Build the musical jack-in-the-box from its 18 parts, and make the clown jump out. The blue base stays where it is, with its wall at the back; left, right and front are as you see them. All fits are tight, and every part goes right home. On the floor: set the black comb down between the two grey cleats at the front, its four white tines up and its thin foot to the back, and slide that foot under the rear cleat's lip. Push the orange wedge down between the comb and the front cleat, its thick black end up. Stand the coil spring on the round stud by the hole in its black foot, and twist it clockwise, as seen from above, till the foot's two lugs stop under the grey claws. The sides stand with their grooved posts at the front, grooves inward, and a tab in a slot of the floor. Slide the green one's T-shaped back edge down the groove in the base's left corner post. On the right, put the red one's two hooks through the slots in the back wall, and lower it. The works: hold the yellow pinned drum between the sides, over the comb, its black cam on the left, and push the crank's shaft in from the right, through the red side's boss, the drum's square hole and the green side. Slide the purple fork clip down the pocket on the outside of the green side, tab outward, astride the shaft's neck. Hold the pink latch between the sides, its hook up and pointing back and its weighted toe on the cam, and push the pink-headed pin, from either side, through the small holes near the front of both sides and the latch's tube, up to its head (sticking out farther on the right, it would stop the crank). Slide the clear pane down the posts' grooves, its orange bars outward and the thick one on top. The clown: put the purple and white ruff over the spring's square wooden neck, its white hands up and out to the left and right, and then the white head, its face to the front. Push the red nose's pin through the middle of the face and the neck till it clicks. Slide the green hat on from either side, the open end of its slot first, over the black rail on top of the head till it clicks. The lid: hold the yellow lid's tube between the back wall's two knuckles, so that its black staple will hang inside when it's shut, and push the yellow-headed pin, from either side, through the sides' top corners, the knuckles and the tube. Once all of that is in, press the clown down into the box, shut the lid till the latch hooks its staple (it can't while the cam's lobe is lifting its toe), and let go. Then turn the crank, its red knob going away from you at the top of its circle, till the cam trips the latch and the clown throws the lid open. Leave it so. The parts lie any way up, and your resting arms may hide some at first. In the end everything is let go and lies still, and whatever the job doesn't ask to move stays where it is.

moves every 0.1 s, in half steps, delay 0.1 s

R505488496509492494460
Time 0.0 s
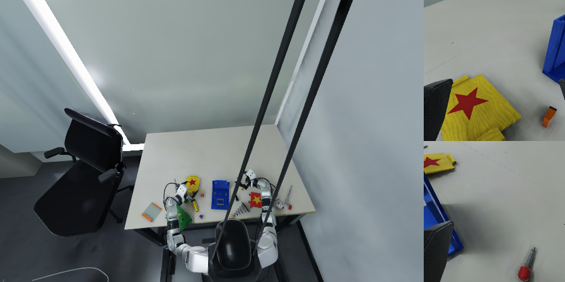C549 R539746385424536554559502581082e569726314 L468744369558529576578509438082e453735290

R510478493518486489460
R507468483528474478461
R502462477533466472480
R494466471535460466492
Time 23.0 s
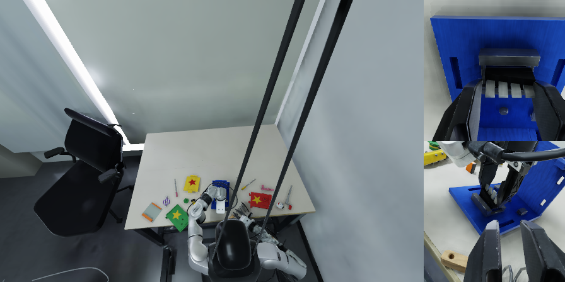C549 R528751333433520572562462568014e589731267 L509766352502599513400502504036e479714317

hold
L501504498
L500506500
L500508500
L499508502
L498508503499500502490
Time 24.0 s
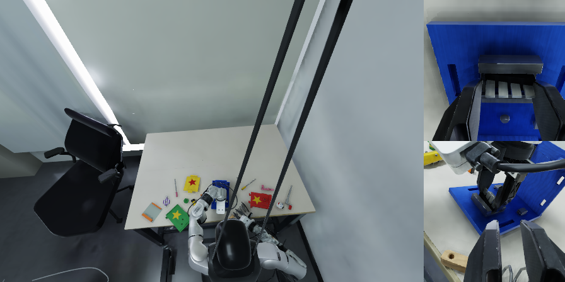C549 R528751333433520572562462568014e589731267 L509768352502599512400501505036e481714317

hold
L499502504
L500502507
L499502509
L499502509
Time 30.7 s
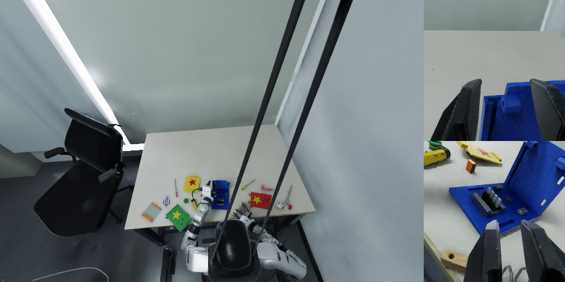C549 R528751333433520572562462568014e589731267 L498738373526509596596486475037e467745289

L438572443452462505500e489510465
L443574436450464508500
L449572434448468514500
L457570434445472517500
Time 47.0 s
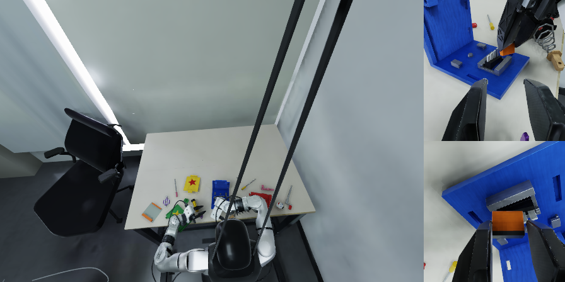C549 R510760347505592538409488541023e549700325 L486752337587518547548500412028e442728273

R490500517540450472490
R493500517534458477490
R494502515527466483490
R496500512517480490490
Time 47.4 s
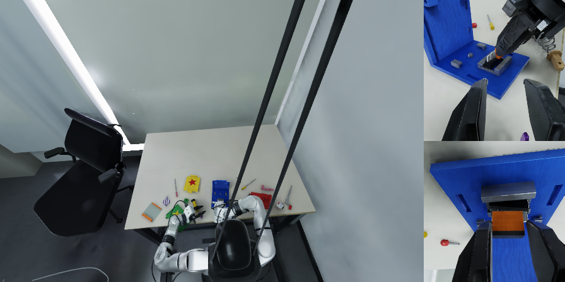C549 R509761348505582556401498512023e545698324 L486752337587518547548500412028e442728273

R496496509510490497490
R496494509507498500490
R496494509
R497494510
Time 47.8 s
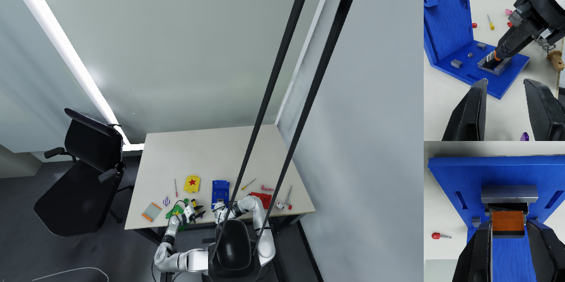C549 R509761349504580560400501506023e544698324 L486752337587518547548500412028e442728273

R499494509
R498494506
R499496504
R499498504
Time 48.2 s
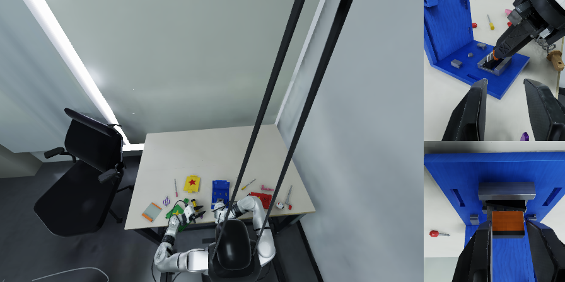C549 R508761349503579561400500505023e543698324 L486752337587518547548500412028e442728273

hold
hold
hold
hold
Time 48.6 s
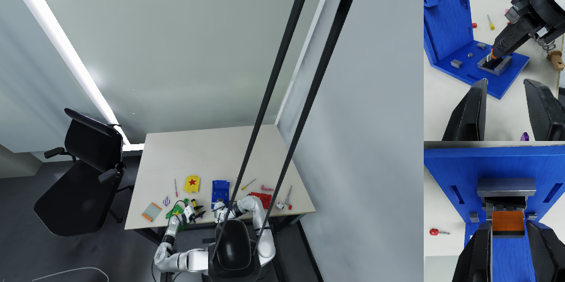C549 R508760350503578562400500506023e543698324 L486752337587518547548500412028e442728273

R500504497
R501506498
R501508498
R503512500
R503508500
R502504501
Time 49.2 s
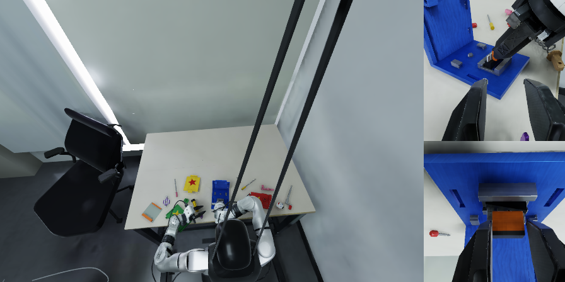C549 R509761350504578562400500505023e543699324 L486752337587518547548500412028e442728273

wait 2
R501504498
R501506496
R501506496501500498490
R501506496504498498490
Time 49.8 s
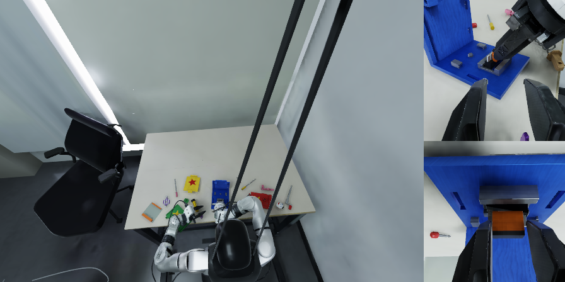C549 R509762350504578562400500506023e543700324 L486752337587518547548500412028e442728273

R501508496
R501508498
R501510498
R501512498
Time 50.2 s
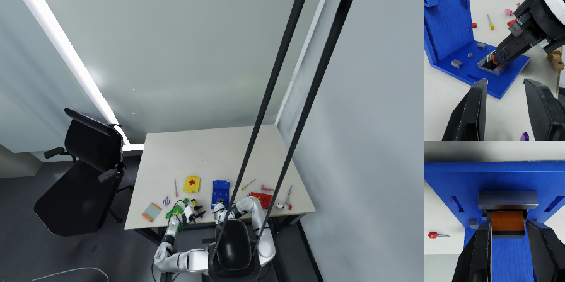C549 R509763349503577564400501505023e542701324 L486752337587518547548500412028e442728273

R500512500
R500510500
R500508500
R501504498
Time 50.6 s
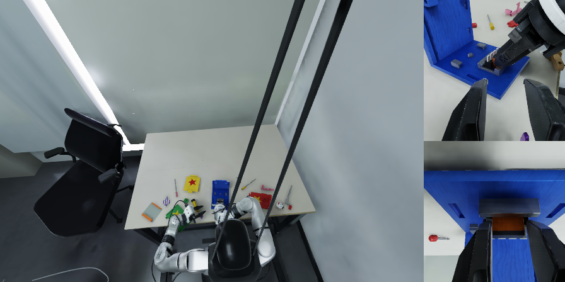C549 R509765349504577564400501505023e542702324 L486752337587518547548500412028e442728273

hold
hold
hold
R500502500500500500514
R500502500497500500509
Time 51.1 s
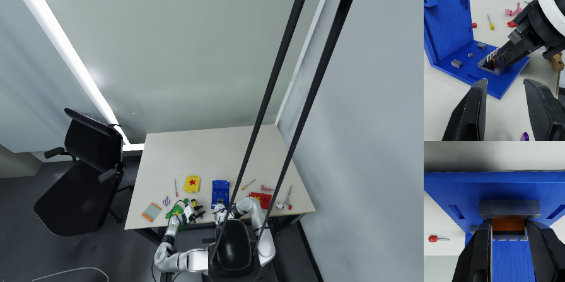C549 R509765349504577564400501505024e542702324 L486752337587518547548500412028e442728273

R498492499497500500505
R499482502
R497474500
R498474499
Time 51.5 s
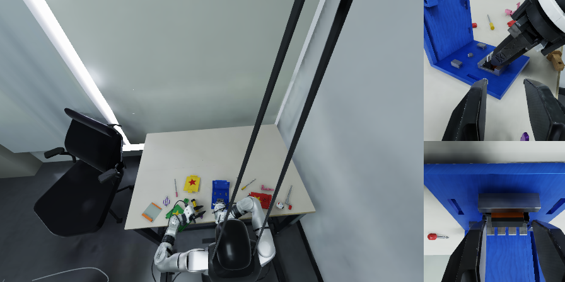C549 R509763350503577564400500505032e543701324 L486752337587518547548500412028e442728273

R500482497500500500468
R500490497500500500468
R498496499500502500483
R499496502
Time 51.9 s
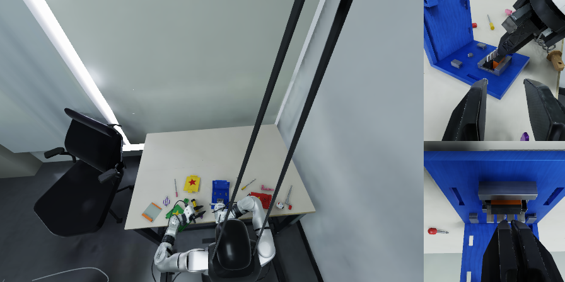C549 R509761350503577563400501504000e543699324 L486752337587518547548500412028e442728273

R499496502
R499496502
R500500500
R500506500
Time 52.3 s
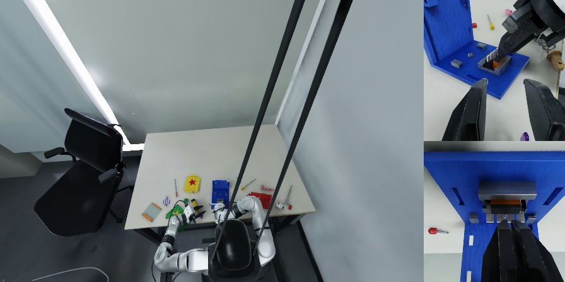C549 R509761349503577563400501504000e543699324 L486752337587518547548500412028e442728273

R500510500
R500514500
R502514501
R502514501
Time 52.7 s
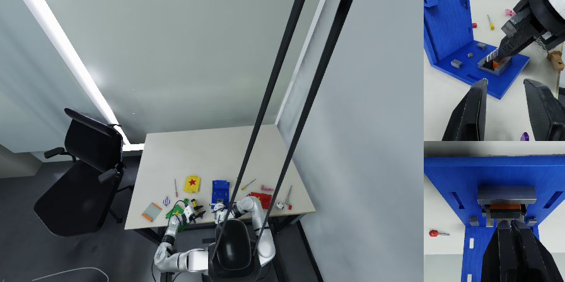C549 R508762349504578563400501505000e542700324 L486752337587518547548500412028e442728273

R505518494497498498500
R509522487494498495500
R508518489494498495500
R508518489494498495500
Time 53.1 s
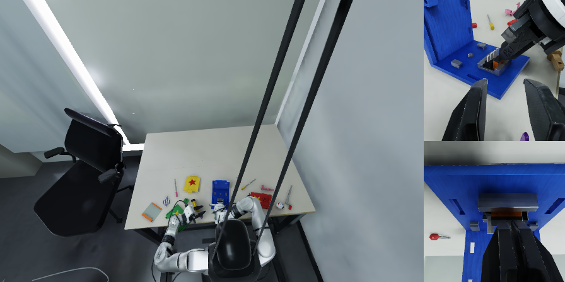C549 R509763349504578563400501506000e542701324 L486752337587518547548500412028e442728273

R502502497498498499500
R499488504502498501500
R498476496502498501519
R497464488502500501519
R497458473500500500513
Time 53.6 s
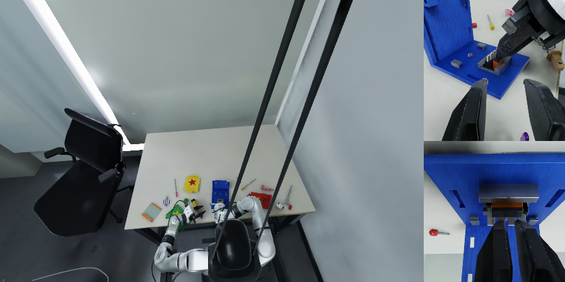C549 R509761349504577564400501505012e543699324 L486752337587518547548500412028e442728273

R499458467
R500474476
R499490487
R501500496
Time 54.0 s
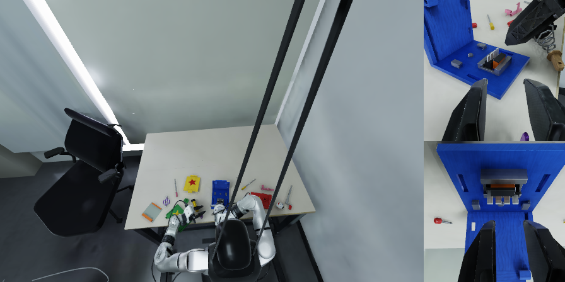C549 R508755345503577564400501504019e543695323 L486752337587518547548500412028e442728273

hold
hold
R504502495494508505514
R506506492487516511514
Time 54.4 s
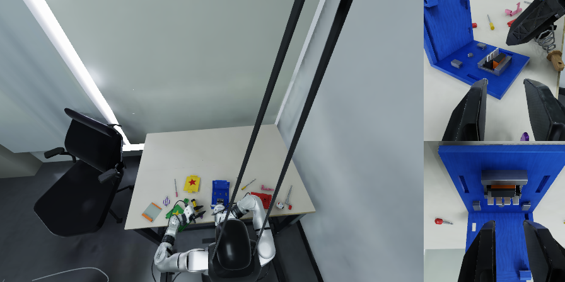C549 R508755345504577563400501505022e543695324 L486752337587518547548500412028e442728273

R511510485480530518508
R514512481475538521500
R516508477472544524500
R518506476472546524500
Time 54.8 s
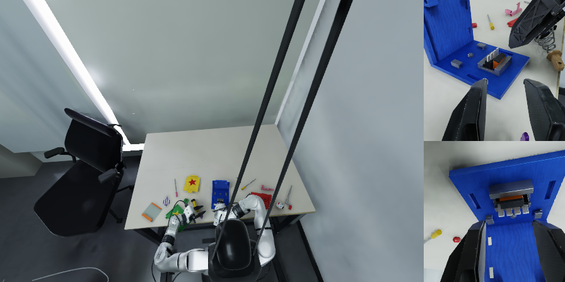C549 R510756343507585553403493524033e546697324 L486752337587518547548500412028e442728273

R516504472472548522500
R518504469473548520500
R522502466475550517500
R526500464475550514500
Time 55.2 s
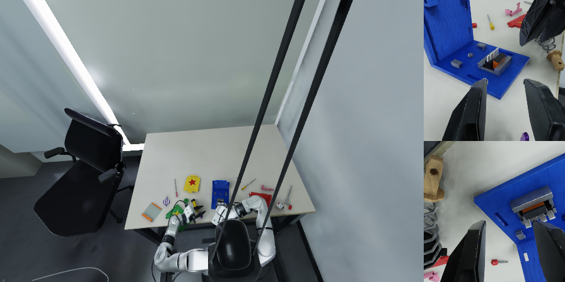C549 R514757338509593536416488553033e550700325 L486752337587518547548500412028e442728273

R529498457476552510500e507500500
R532498452475552507500e507498500
R532496452476544502500
R528494461482536501500
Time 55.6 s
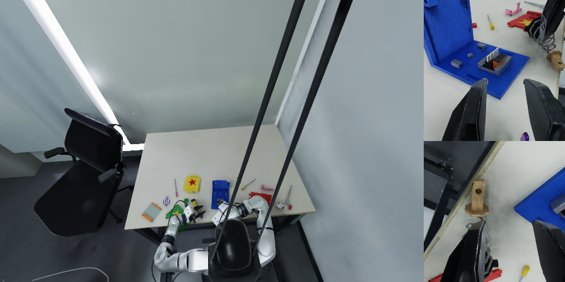C549 R520756331514597519437494577033e552701325 L486752337587518547548500412028e442728273

R516498475487520501500
R506500485493508500500
R502502494
hold
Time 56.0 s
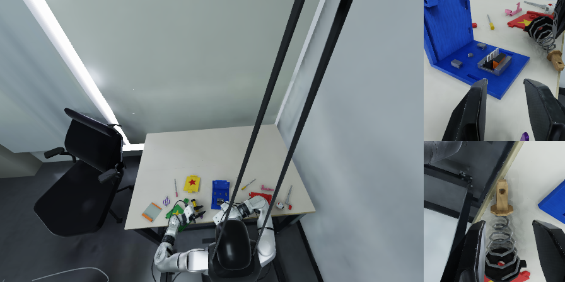C549 R522756328515598511447499585033e553702325 L486752337587518547548500412028e442728273

hold
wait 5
R500520503500500500494
R504540505500500500494
R506554509
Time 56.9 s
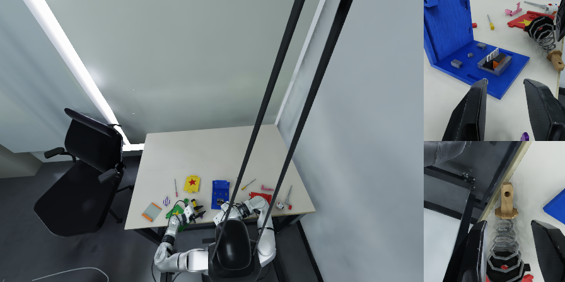C549 R523758326515598509447501585029e553703324 L486752337587518547548500412028e442728273

R506556512504500498500
R505548511
R505540511
R503530510
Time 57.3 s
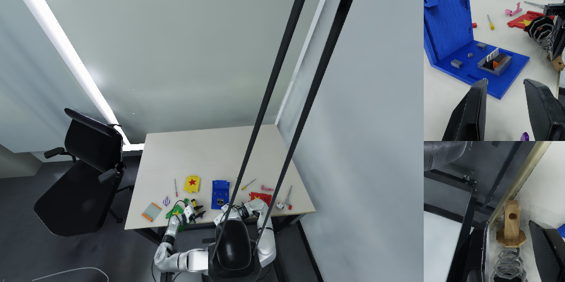C549 R524767327516598508448501585027e554710324 L486752337587518547548500412028e442728273

R501526508
R500516507
R501508506
R499504504501498498473
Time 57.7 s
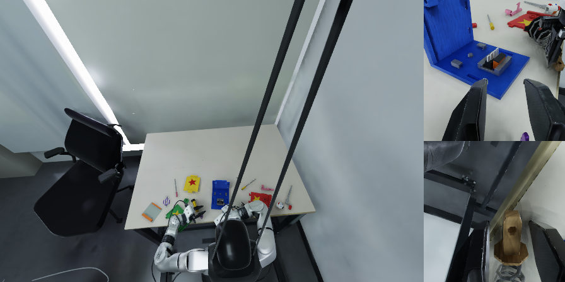C549 R524771328516598509448501585027e554713323 L486752337587518547548500412028e442728273

R500502503501498498473
R504504498500498497487
R504504498500498497490
R504502498500498497490
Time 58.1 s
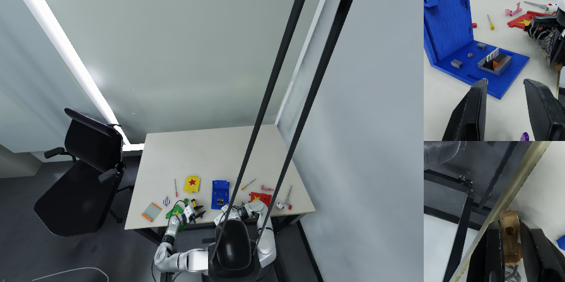C549 R523771329515598510448499585012e554713323 L486752337587518547548500412028e442728273

R502502497500500497490
R502494497
R502486497
R501474498
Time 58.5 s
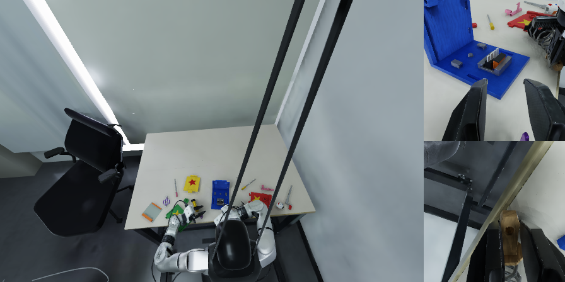C549 R524771328516598510447500585012e554712323 L486752337587518547548500412028e442728273

R498462503
R495436504
R493416503
R494438501
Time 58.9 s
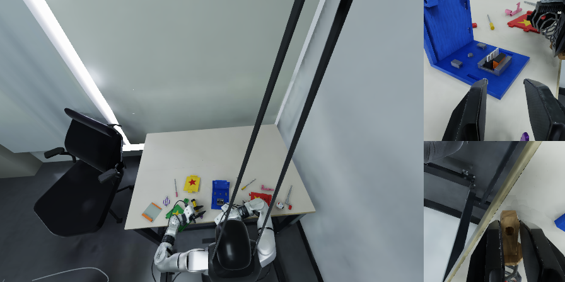C549 R525763329518598510447501585012e554708324 L486752337587518547548500412028e442728273

R495470496
R496492499
R495492504
R495492504
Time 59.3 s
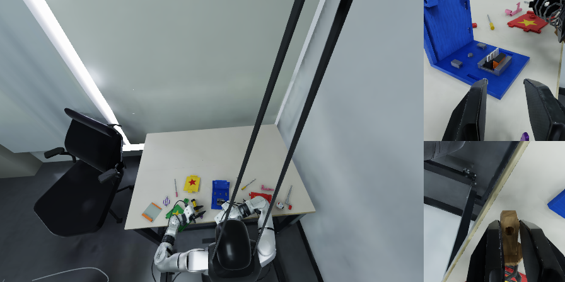C549 R525759328518598509447502585012e554703324 L486752337587518547548500412028e442728273

R495492504
R495494504
R496496502
hold
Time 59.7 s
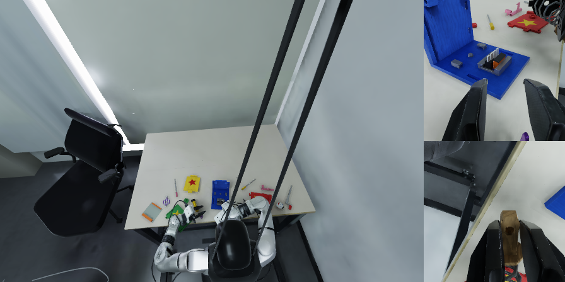C549 R524758328517598510447501585012e554703324 L486752337587518547548500412028e442728273

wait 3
R496500502500498503490e503500500
R486498502497492508490e506496499
R472494502494486515490e510492500
R454488499491482526490e513488499
R435478495489478539490e518484499
